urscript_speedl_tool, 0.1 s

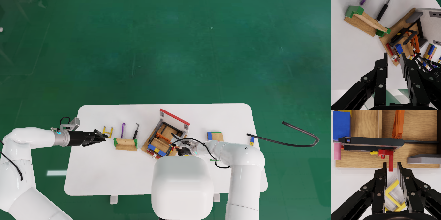R 95 1303 444, -32 89 32, 47 -15 87, 17. L -298 1112 429, 52 80 32, 68 -61 41, 20. Camera 1393, 1 88 47, 100 -1 0

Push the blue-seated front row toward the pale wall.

speedl(in_tool([0.016, -0.021, -0.132, 0.17, 0.30, 0.56]), a=5) # right
rq_move(214) # right
speedl(in_tool([0.000, 0.000, 0.000, 0.00, 0.00, 0.00]), a=5) # left
rq_move(203) # left
